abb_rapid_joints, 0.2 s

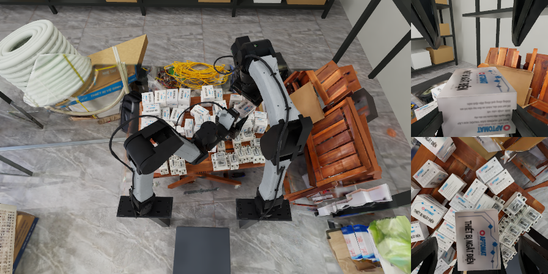R joints 17 109 120 -95 14 61, 356 -161 242, 18 -19 -97, -71 -71 1, 77. L joints -50 108 40 71 -4 0, 326 -134 180, 70 -71 5, -71 -70 0, 50. Camera -154 -7 869, 48 1 -88, 2 -100 0
T_ROB_R: MoveAbsJ [17.1,108.8,120.0,-94.6,13.6,61.2], vmax, fine, tool0;
T_ROB_R: g_MoveTo 76.7;
T_ROB_L: MoveAbsJ [-49.6,107.9,39.8,71.1,-4.3,0.5], vmax, fine, tool0;
T_ROB_L: g_MoveTo 50.4;

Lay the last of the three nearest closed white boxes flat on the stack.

T_ROB_R: MoveAbsJ [17.4,108.6,119.7,-94.9,14.2,61.4], vmax, fine, tool0;
T_ROB_R: g_MoveTo 77.6;
T_ROB_L: MoveAbsJ [-49.6,107.9,39.8,71.2,-4.4,0.5], vmax, fine, tool0;
T_ROB_L: g_MoveTo 45.0;
